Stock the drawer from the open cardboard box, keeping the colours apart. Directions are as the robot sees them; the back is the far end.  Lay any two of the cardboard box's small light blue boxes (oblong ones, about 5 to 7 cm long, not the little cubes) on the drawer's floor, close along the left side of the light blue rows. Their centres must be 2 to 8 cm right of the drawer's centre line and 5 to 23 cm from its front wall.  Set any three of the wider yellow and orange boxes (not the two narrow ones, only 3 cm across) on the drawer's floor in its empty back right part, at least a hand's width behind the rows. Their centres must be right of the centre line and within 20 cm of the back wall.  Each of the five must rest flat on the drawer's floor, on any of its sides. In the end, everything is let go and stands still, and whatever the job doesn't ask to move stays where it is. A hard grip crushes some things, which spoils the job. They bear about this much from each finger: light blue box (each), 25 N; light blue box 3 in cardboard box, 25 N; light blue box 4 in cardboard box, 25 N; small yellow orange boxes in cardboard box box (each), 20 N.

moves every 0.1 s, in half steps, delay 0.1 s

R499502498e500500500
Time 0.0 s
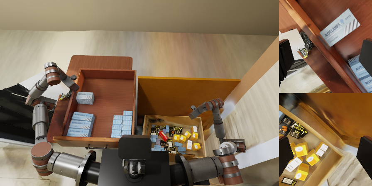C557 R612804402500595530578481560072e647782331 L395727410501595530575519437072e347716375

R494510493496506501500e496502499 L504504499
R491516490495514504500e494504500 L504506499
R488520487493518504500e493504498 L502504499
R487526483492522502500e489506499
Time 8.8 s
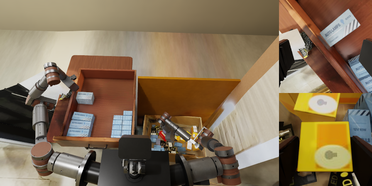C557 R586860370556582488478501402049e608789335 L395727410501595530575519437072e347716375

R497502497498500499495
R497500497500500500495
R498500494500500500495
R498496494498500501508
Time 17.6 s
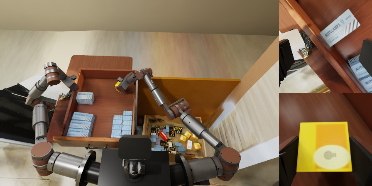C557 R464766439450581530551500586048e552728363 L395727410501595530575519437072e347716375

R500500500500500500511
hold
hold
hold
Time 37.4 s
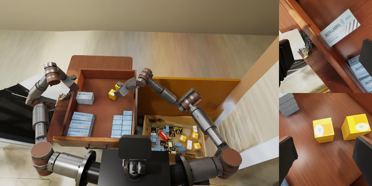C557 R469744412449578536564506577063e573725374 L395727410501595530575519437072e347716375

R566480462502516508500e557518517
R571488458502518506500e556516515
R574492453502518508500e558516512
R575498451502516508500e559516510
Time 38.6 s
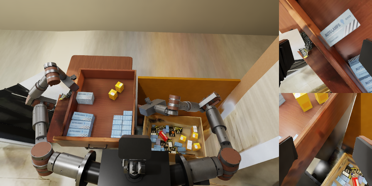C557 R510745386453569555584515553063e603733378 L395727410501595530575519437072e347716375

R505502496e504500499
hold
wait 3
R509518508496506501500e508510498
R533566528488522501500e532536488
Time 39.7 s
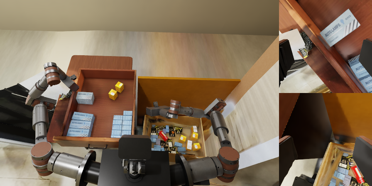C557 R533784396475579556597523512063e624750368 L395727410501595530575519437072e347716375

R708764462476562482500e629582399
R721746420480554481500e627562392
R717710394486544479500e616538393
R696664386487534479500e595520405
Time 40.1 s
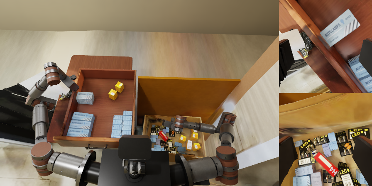C557 R578836382508587548594509468063e648764349 L395727410501595530575519437072e347716375

R650610400491522482500e569506430
R591562434495510489500e540500459
R534522473e518498482
R507504494
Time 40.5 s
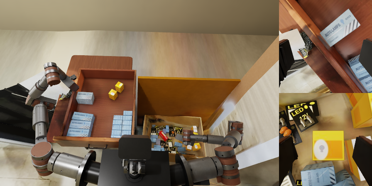C557 R600851368520588543591499459063e659766337 L395727410501595530575519437072e347716375

hold
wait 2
R501510502
R501520502
R500524500
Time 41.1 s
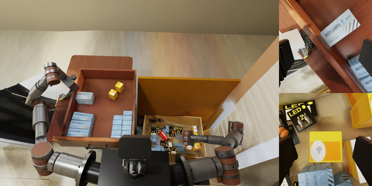C557 R600853369520588543591500459063e660766336 L395727410501595530575519437072e347716375

R501526502
R502528501
R502528501e495500506
R502520501e496498507
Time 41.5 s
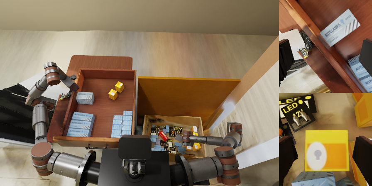C557 R600858369520588543591500459063e659768336 L395727410501595530575519437072e347716375

R501510504
R501510502
R500506500498500501495
R500502500498500501495
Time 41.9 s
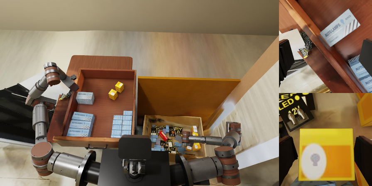C557 R600861369520588543591500459062e658768336 L395727410501595530575519437072e347716375

R500500500500500500495
R500500500500500500495
R500500500500500500495
R500500500500500500495
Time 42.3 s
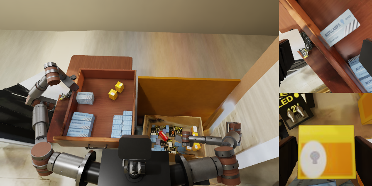C557 R600861369519588542591500459054e658768336 L395727410501595530575519437072e347716375

R500500500500498500495
R500500500500498500495
R500500500500500500495
R500500500500500500495
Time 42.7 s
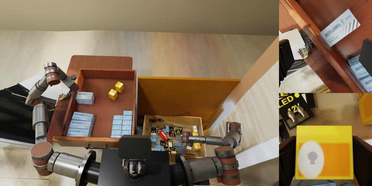C557 R600861369519588543591500459049e658768336 L395727410501595530575519437072e347716375

R500500500500500500495
R500500500500500500495
R500494500500500500508
R502488499
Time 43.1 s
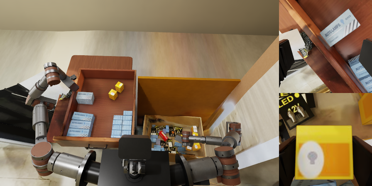C557 R600861369519588543591500459049e658767337 L395727410501595530575519437072e347716375

R500480500
R500474500
R499472502
R499484502
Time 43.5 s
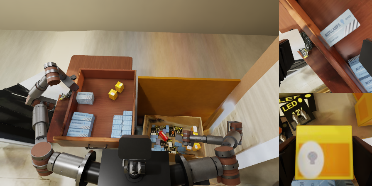C557 R600856369519588543591500459049e659766337 L395727410501595530575519437072e347716375

R501484502
R502476501
R501474504e502480520
R499472504e500480523
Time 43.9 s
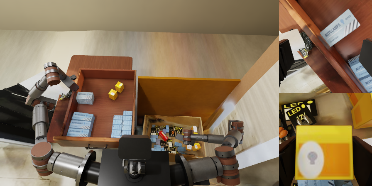C557 R600852369519589542591500459049e660764339 L395727410501595530575519437072e347716375

R499480504
R499494502
hold
hold
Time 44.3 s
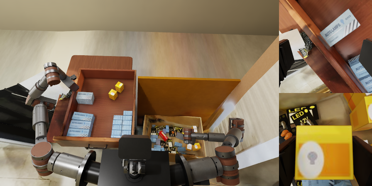C557 R600849370519588543591500459049e660761341 L395727410501595530575519437072e347716375

hold
R492494507e495500506
R464476525499494502500e484498517
R426452547498486507500e470494534
R392422565497480511500e456486550
R363392574496470516500e446478564
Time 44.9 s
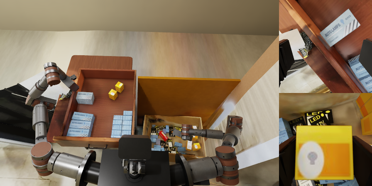C557 R586840378511590542595503468049e653759349 L395727410501595530575519437072e347716375

R342360574499462519500e436466573
R333332562502454520500e427454578
R329308542504444520500e421440578
R333288520509436518500e416428575
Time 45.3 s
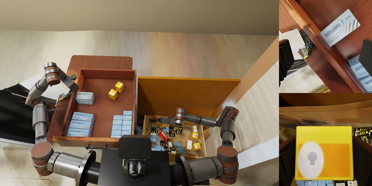C557 R551805390484590540599516504049e639750363 L395727410501595530575519437072e347716375

R346280493514432519500e416420569
R369286466517432516500e423414556
R394302446520434513500e426412547
R419328436521438508500e437418535
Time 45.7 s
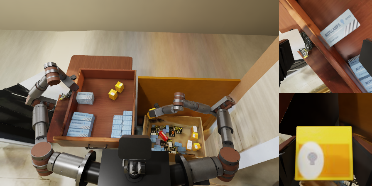C557 R524765384458584534584522549049e625736375 L395727410501595530575519437072e347716375

R442362436518448505500e447428524
R463400446516462504500e463446515
R480440468509478503500e479468508
R493478490502492501500e494488502
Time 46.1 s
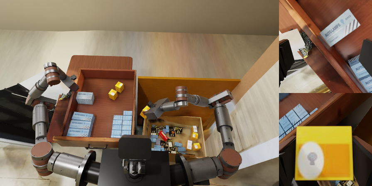C557 R513739372444578527561517577049e614723380 L395727410501595530575519437072e347716375

R499496498
hold
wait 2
R497498505e498500501
R486492515502498501500e492500500
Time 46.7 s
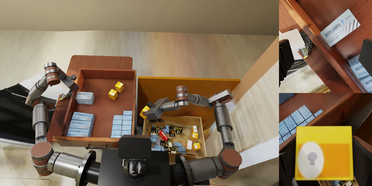C557 R513738371443578526559517579049e613721380 L395727410501595530575519437072e347716375

R472486525e482502501
R461482537501496502500e471502502
R450480548502492501500e467502501
R444480558502494501500e458500500
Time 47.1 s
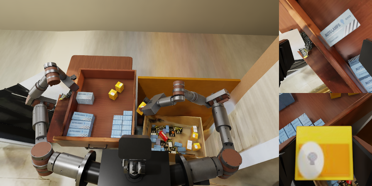C557 R505734380442577526556515581049e607722381 L395727410501595530575519437072e347716375

R440482566502492501500e452500500
R436488573504492499500e445500497
R437496575503492497500e440500495
R438504572503490497500e440498493
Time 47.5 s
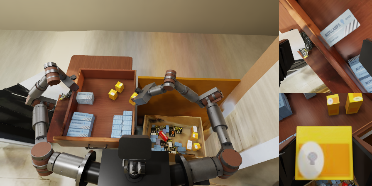C557 R491731396441577524551512585049e596722380 L395727410501595530575519437072e347716375

R440516574503488495500e439498491
R445528568503488491500e436496488
R452540562503488489500e438496487
R457548552501488489500e439498485
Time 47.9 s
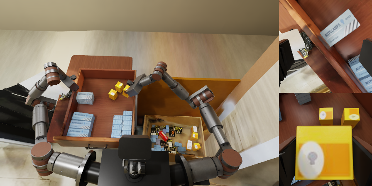C557 R481736410443579522544507590049e585721378 L395727410501595530575519437072e347716375

R465558546500488487500e445498483
R468562532500486487500e447496482
R475564522500486487500e453496483
R481560514500486487500e458496483
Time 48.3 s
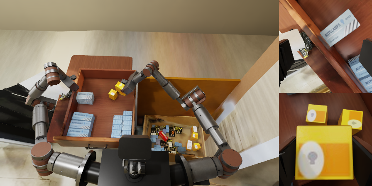C557 R473750420450585517533501594049e572720374 L395727410501595530575519437072e347716375

R486556508499488490500e462496484
R488546503500490492500e471498488
R494534500500492492500e478496490
R495518497e486498494
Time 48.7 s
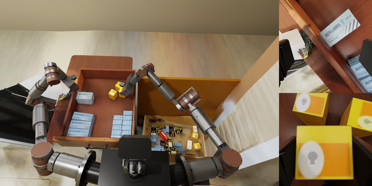C557 R471760422455588513526499597049e566720372 L395727410501595530575519437072e347716375

R498506499e495500497
hold
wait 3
R500512500
R500524500
